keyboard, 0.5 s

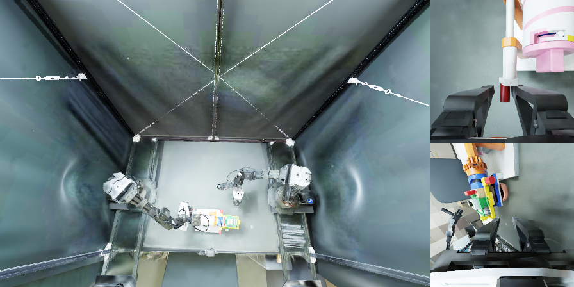R 165 1155 137, -13 67 -73, 19 74 64, 29. L -110 1165 107, 39 84 37, -3 42 -91, 22. Camera 1252, 3 90 43, 100 -3 0

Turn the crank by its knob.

L> d1 w2 x1
